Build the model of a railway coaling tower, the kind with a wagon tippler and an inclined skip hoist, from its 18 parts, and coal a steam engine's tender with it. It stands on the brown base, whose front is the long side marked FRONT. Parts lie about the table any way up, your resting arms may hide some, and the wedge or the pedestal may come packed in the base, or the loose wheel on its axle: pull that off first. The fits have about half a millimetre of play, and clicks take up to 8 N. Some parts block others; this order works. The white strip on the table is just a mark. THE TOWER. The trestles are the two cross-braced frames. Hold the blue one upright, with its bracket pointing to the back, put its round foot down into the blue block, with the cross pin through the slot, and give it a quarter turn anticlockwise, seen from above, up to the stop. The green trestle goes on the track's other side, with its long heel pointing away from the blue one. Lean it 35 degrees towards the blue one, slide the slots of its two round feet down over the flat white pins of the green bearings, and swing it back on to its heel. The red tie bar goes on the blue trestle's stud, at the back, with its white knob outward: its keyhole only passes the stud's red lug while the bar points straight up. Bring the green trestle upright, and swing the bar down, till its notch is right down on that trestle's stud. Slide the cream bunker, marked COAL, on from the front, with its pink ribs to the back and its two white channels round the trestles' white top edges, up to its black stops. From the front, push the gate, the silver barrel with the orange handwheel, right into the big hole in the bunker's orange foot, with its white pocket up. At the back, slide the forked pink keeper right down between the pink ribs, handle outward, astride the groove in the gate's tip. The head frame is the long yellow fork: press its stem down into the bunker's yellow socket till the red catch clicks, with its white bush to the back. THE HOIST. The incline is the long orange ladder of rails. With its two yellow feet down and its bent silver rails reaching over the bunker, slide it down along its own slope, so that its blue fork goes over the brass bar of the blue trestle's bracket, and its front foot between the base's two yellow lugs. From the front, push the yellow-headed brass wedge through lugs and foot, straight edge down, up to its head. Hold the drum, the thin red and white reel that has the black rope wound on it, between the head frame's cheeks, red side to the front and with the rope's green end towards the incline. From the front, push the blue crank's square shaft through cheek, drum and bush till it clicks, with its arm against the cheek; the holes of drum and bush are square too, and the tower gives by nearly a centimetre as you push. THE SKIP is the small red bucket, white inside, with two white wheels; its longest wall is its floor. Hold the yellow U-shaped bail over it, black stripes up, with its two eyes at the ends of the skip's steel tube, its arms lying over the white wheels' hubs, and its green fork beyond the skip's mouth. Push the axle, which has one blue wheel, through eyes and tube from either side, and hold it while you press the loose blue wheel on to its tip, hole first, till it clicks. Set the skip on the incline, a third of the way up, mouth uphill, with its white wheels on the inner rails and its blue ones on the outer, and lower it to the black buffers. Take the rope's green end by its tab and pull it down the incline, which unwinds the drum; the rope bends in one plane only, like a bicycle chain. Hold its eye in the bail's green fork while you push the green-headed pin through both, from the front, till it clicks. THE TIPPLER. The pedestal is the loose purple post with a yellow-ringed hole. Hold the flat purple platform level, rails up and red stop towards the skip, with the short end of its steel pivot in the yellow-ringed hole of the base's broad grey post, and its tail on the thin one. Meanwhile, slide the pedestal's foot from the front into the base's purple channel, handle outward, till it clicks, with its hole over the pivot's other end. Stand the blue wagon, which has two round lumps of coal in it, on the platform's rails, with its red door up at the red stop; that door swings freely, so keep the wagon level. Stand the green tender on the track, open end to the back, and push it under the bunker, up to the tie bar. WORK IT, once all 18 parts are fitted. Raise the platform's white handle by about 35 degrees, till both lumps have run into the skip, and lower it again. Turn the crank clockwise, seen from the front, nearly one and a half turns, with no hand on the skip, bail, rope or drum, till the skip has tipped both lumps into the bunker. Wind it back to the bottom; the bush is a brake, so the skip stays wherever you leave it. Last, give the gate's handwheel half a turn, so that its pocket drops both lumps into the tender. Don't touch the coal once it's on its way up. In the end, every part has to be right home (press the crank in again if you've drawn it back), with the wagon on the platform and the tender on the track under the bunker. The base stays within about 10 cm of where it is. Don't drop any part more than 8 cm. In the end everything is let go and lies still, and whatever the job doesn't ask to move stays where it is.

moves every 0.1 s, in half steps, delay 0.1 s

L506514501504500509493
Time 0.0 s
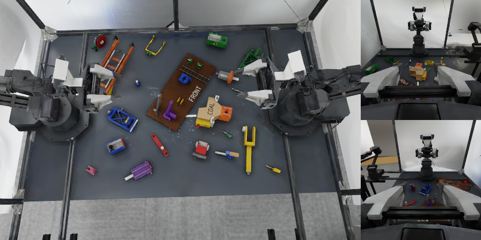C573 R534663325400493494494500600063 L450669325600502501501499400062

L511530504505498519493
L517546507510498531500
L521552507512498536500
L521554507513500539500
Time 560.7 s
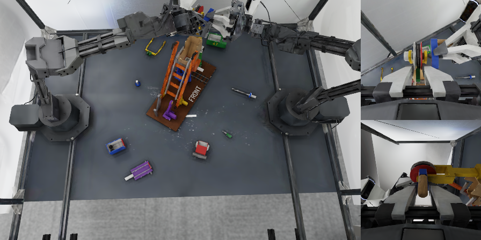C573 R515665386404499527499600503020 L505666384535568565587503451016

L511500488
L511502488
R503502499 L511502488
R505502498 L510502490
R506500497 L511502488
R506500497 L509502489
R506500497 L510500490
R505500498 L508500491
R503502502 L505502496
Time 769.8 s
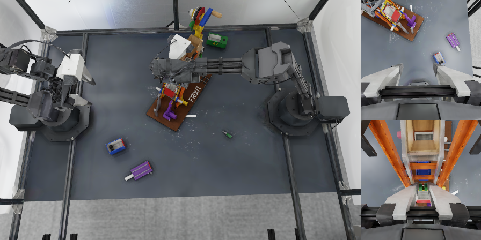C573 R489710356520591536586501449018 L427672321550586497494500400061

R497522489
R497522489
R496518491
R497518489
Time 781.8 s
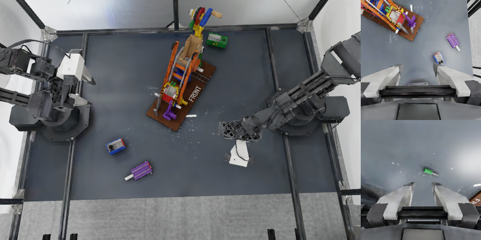C573 R546729306498599514401497511034 L427672321550586497495500400061

R500492496504456505500
R500492496504456505500
R500492496504456505500
R500492496505458503500
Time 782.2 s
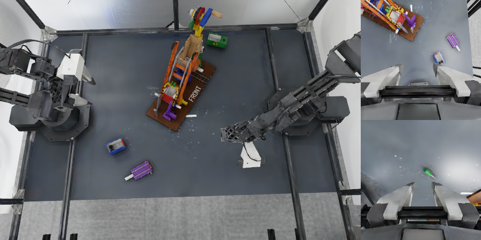C573 R547728305493599515402496482034 L427672321550586497495500400061

R500492496505458503500
R500490496505458503500
R500492496507458504500
R500492496507456504500
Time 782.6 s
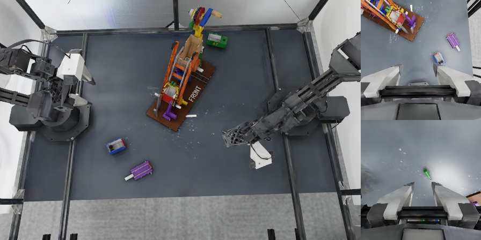C573 R547728304488598516410497456034 L427672321550586497495500400061

R500492496507456504500
R500492496508458502500
R500496496508458502500
R500496496508456502500
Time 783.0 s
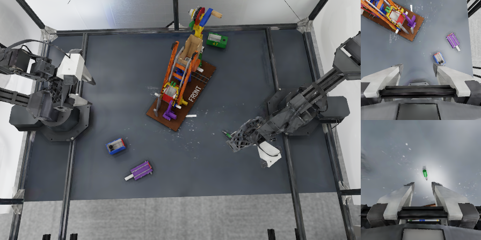C573 R547727303483597517426499433034 L427672321550586497495500400061

R498506499505472503500
R495512502503488504500
R494516503
R495520504503498499500
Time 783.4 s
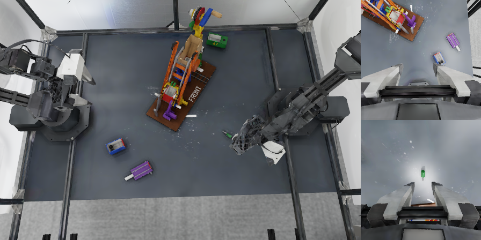C573 R547728303480597516435499424034 L427672321550586497495500400061

R497520505
R496520507501498498500
R496520507
R498514508
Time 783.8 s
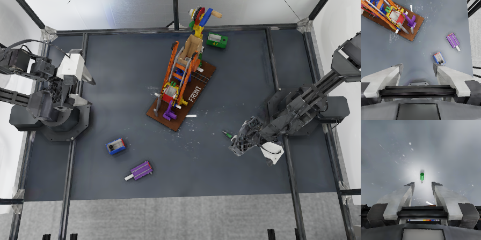C573 R547731302480597516437499422034 L427672321550586497495500400061

R498508508
R496504507
R498502508
R498504508
R499502506
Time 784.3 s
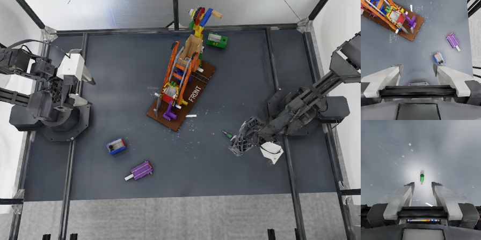C573 R546732303480597516437499422034 L427672321550586497495500400061

R499502506
hold
hold
hold
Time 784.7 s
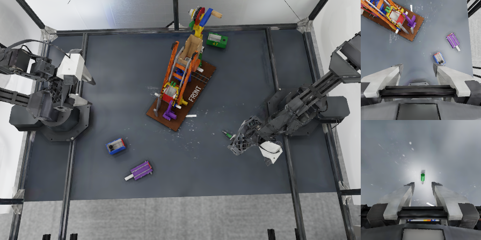C573 R546732303480597516437500423034 L427672321550586497495500400061

hold
R496506503496502495500
R497516505491504491500
R492524507488506489500
R488526505486506488500
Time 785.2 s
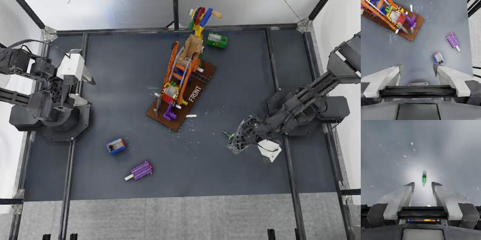C573 R546735305485598513436501423034 L427672321550586497495500400061

R487520502489506491500
R488516498493504496500
R490514494
R491514495
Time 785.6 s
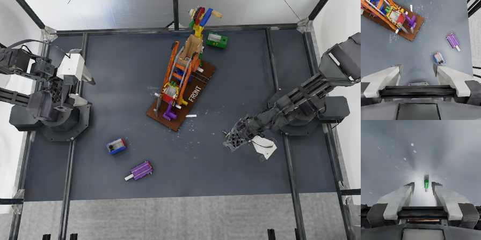C573 R546739306491599510434501425034 L427672321550586497495500400061

R490512497
R490512497
R492512498
R495508497
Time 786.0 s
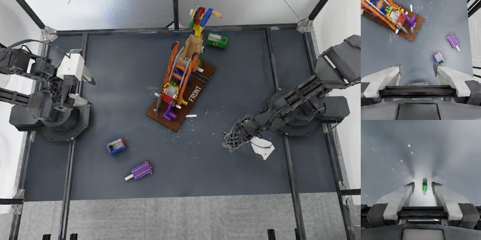C573 R545742306490599509435501424034 L427672321550586497495500400061

R497504498
hold
hold
hold
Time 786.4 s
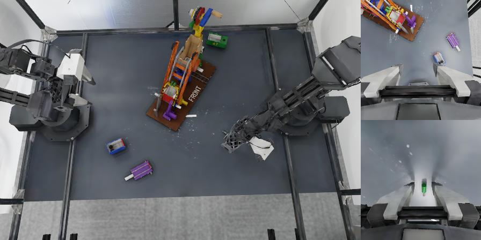C573 R544742306490599509435500424034 L427672321550586497495500400061

hold
R498498499499502502466
R498498499499502502466
R500498500500502500480
R500498500500500500492
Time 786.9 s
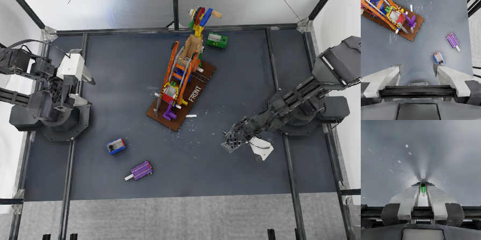C573 R544742305490599509434500425009 L427672321550586497495500400061

R500498500500500500492
R500498500500500500492
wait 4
R499474497
R498450499
R473442508511492497492
R447444516520484493492
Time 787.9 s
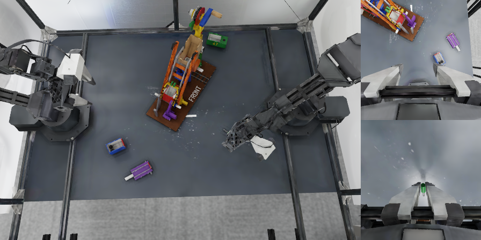C573 R544737306491599510434501425009 L427672321550586497495500400061

R430456527528480491492
R425470536531482490492
R447484525523486492492
R448484528524488490492
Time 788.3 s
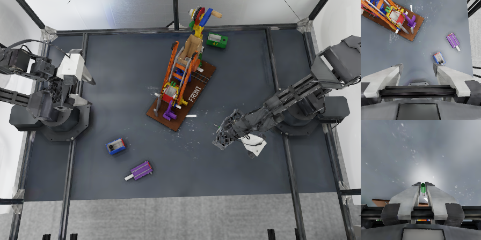C573 R533730311494597525443518419009 L427672321550586497495500400061

R439480532529486489492
R448484528524488490492
R447482532524490490492
R440476538529488489492
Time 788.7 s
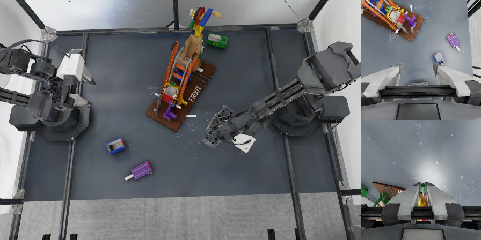C573 R524727315498592538451532419009 L427672321550586497495500400061

R446478534525490491492
R447476537526492490492
R442470543529492489492
R451474534525494491492
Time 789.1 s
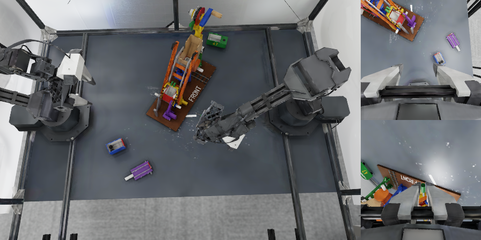C573 R515723322502585553458548423009 L427672321550586497495500400061

R451472539526496490492
R445466545531496485492
R456470537526498490492
R457466540529500489492
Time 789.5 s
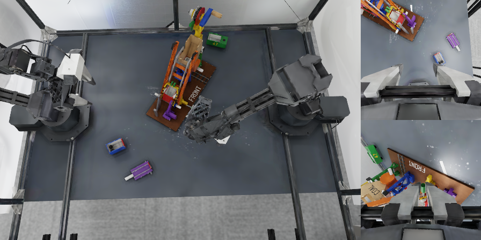C573 R507719329507575565462563432009 L427672321550586497495500400061

R454464541530500487492
R461468533525500489492
R471472536522502489492
R474474538522502489492
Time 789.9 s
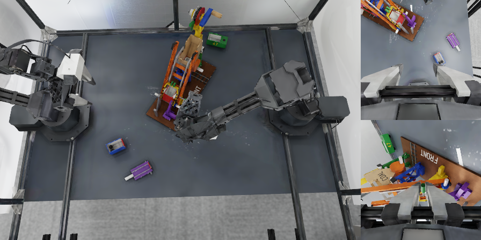C573 R501715334513565575467574442009 L427672321550586497495500400061

R477476537521504491492
R483480530517504494492
R494488524511502497492
R499496518
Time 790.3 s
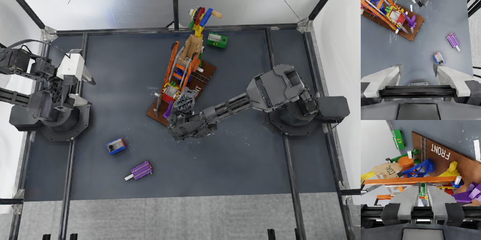C573 R499713340518557580469581450009 L427672321550586497495500400061

R501502514
R505504516
R507504516
R506502517
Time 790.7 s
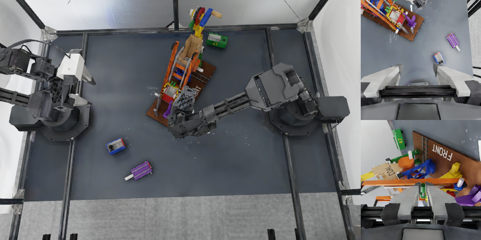C573 R500715342518556581470581450009 L427672321550586497495500400061

R504496514
R501492510
R499488506
R500486504
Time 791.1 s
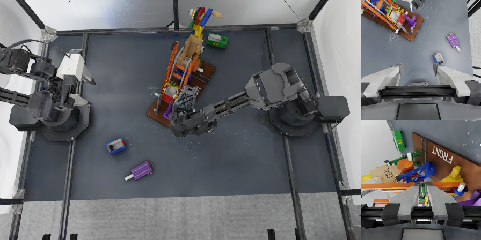C573 R500716343519556581470581450009 L427672321550586497495500400061

R498486503
R499486502
R500488500
R501492503
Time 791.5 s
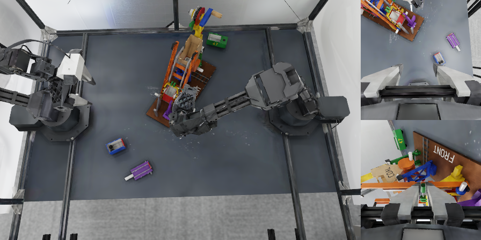C573 R500715343518555581470582451009 L427672321550586497495500400061

R499496502
hold
hold
L516496516507496495500
L533490535513492489500
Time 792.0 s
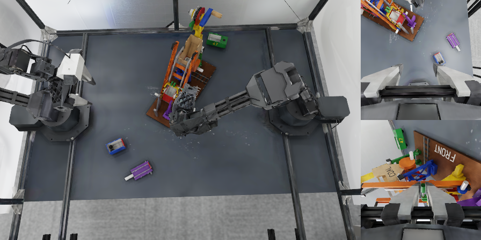C573 R500715343517555581469582451009 L428671322551586498495501400061

L550486551518488485464
L555478561521484482464
L549478555521486482477
L549474555523488483494
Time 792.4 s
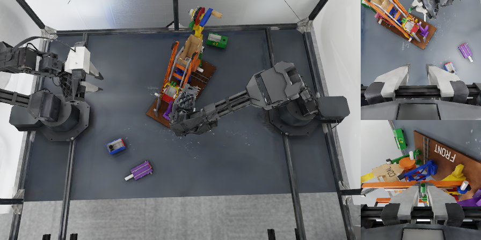C573 R500715343517555581469582451009 L436670331558581512503513401026

L552470559524488481500
L547470556521490482500
L544468557524492481500
L548464561527492481500
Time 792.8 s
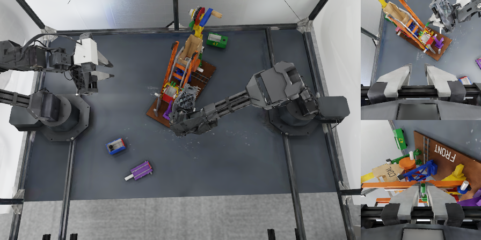C573 R500715344518555581469582451009 L444666340563573527511525404025

L541466553525494484500
L542462556526494482500
L545458559529494482500
L540460552526496482500
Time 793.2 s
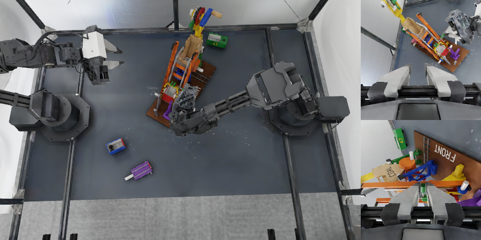C573 R500715344518555581469582451009 L452662350568561540517539410025

L540458552528498483500
L543454554532500484500
L536460543527500485500
L538458542528504486500
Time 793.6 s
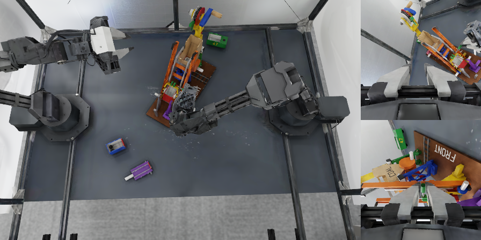C573 R500715344518555581469582451009 L458657358572550548520551416025

L547454547536506486500
L535462536526504490500
L534464533528508491500
L542460535534512489500
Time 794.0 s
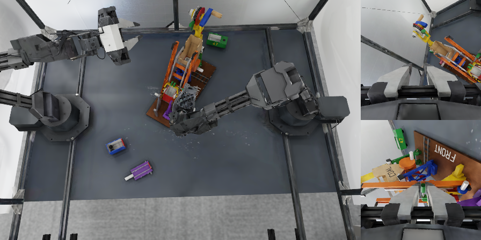C573 R500715344518555581469582451009 L466652365576536553520565427025

L552460538537516491500
L553466536538518494500
L551476528539522496500
L550482521537526500500
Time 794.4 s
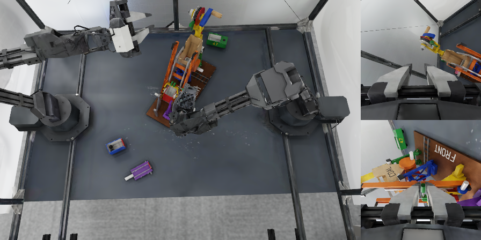C573 R500715344518555581469582451009 L476649372583523551514580442025

L549496516535528503500
L545504514531530506500
L539516508527532508500
L536524506524532511500
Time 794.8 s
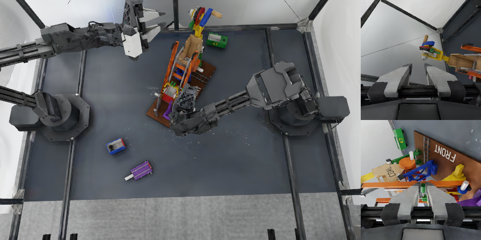C573 R500715344518555581469582451009 L485653375590520538499590457025

L528530504519530511500
L519528504515526511500
L512520502511522509500
L506504501507512504500
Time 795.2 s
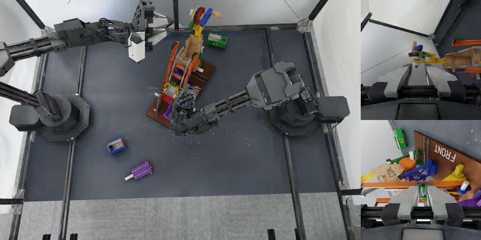C573 R500715344518555581469582451009 L490661375594525524483593468025

L510494503
L516488504
L516486504502500497500
L515484502
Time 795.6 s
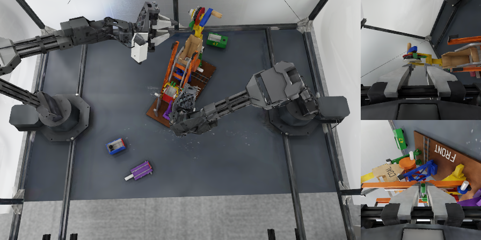C573 R500715344518555581469582451009 L492664376594527522480593470025

L516484500
L516484500500502496500
L515484497
L511480497
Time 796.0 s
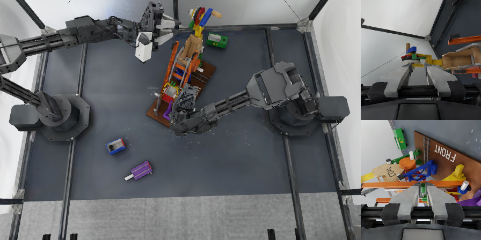C573 R500715344518555581469582451009 L495665377594528521479593470025

L506480497
L503476495
L500476496
L501474494
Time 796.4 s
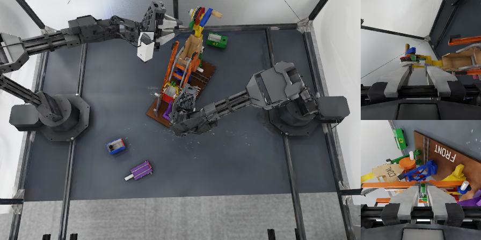C573 R500715344518555581469582451009 L495666378594528521479593470025

L501474494
L498480495
L498482495
L497484496
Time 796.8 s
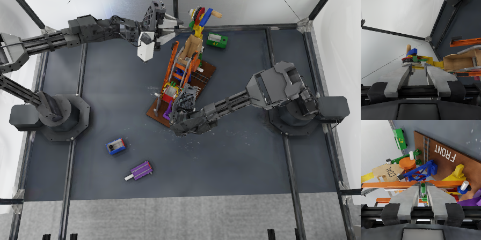C573 R500715344518555581469582451009 L496664377594527521480593470025

L497490498
L498494499
hold
hold
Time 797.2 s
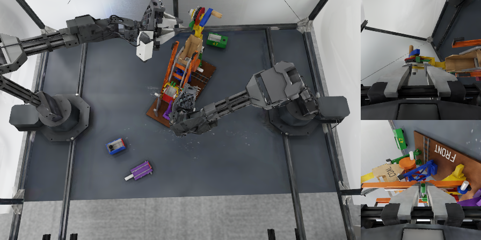C573 R500715344518555581470582451009 L496663377594526521481594470025

hold
L506500501
L511504504497500501500
L511504504
L512514507497500505500
L517518507497502505500
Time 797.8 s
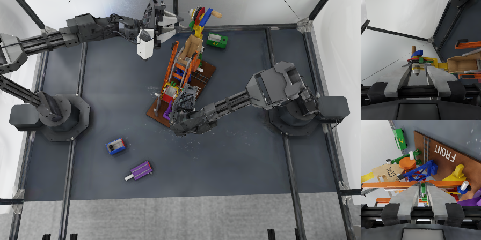C573 R500715344518555581470582451009 L497661377594525521482593469025

L519520506497502505500
L519520506
L513516505
L507516504
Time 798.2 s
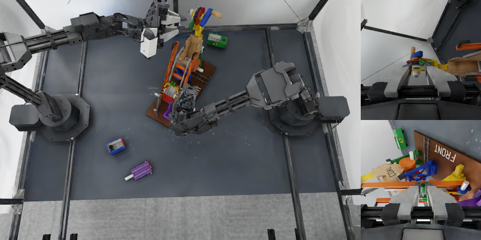C573 R500715344518555581470582451009 L499662378594526521481593468025

L505514503
L503516502
L503514502
L503514502
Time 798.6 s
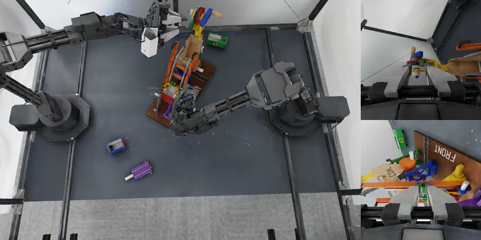C573 R500715344518555581470582451009 L499662378594526521481593468025

L503512502
L502508501
hold
hold
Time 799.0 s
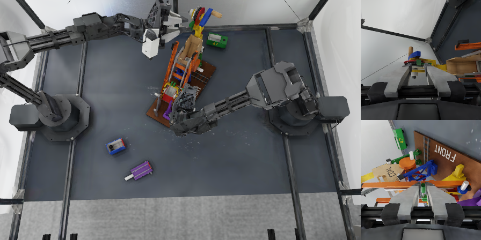C573 R500715344518555581470582451009 L500663378594527520480593468025

hold
L510504503
L516506504
L517504503
L518502501
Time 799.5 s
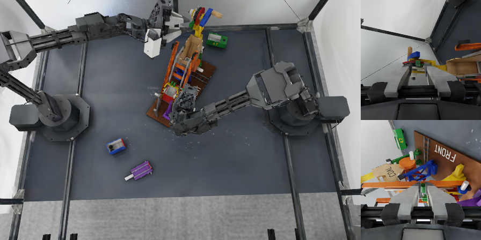C573 R500715344518555581470582451009 L502665379594528520480592467025

L517502503
L517502503
L514500503
L513502501
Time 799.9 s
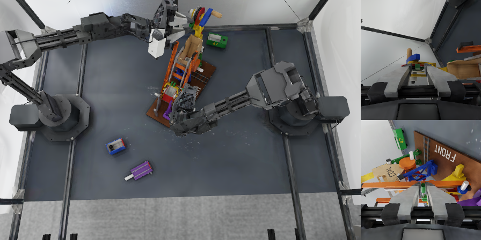C573 R500715344518555581470582451009 L504665380594528520480592467025

L509498500
L504496500
L503496499
hold
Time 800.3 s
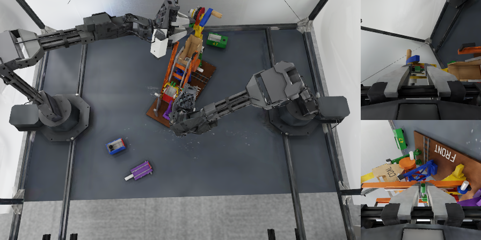C573 R500715344518555581470582451009 L505666380594528520480592467025

L500498500500500500475
L500498500500500500475
L500498500500500500488
L500496500498500499492
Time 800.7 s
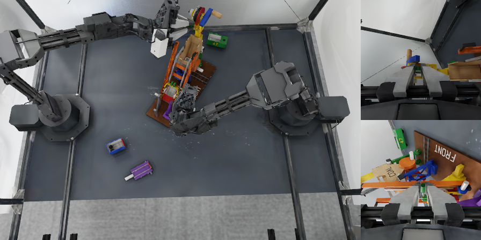C573 R500715344518555581470582451009 L505666380594528520480592468009

L500498500500500500492
L500498500500500500492
hold
hold
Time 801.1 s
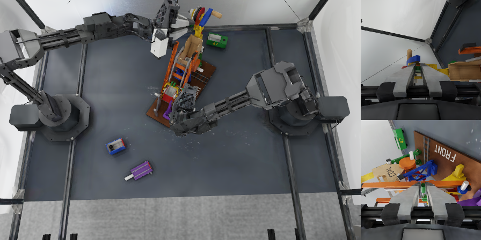C573 R500715344518555581470582451009 L506665380594528520480592467009

hold
hold
L497504496496500503492
L497508494493500505492
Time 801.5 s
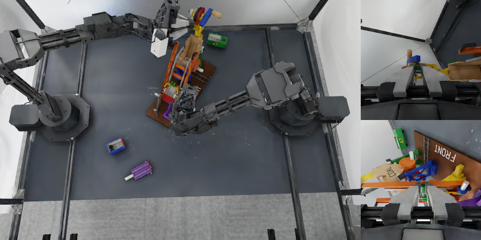C573 R500715344518555581470582451009 L505666380594528520480592466009

L494510490489500508492
L492514486487502511492
L490514485485502510492
L488514484487502511492
